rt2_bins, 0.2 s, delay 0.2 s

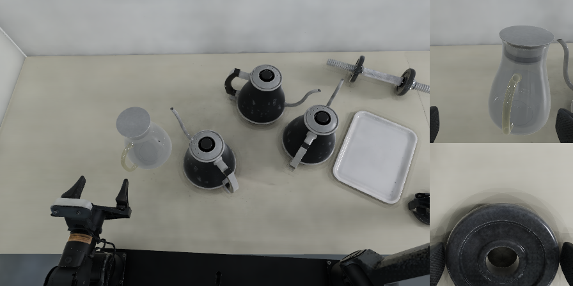R 186 -580 17, 10 0 -100, -7 -100 -1, 98. L 185 295 189, 96 -3 -29, -4 -100 -4, 100. Camera 4 -2 869, 40 4 -92, 3 -100 -3

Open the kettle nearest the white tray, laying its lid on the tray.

0 128 127 135 128 128 128 0 139 118 137 125 137 117 0
